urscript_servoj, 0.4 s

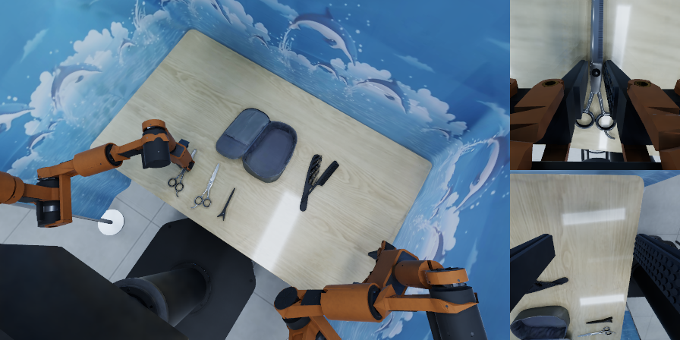R joints 132 -98 -60 -108 -41 138 40, 366 -402 208, -4 0 -100, -100 0 4, 72. L joints -96 -96 137 -100 0 109 -54, 367 180 17, 0 0 -100, 13 -99 0, 16. Camera 260 -154 996, 22 13 -97, 54 -84 0
servoj([2.3050, -1.7107, -1.0468, -1.8869, -0.7176, 2.4143, 0.6929]) # right
rq_move(2) # right
servoj([-1.6760, -1.6753, 2.3885, -1.7507, -0.0066, 1.8981, -0.9479]) # left
rq_move(200) # left

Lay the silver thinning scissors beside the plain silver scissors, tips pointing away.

servoj([2.3057, -1.7157, -1.0523, -1.8729, -0.7096, 2.4047, 0.6881]) # right
rq_move(81) # right
servoj([-1.6760, -1.6747, 2.3885, -1.7494, -0.0066, 1.8959, -0.9517]) # left
rq_move(160) # left
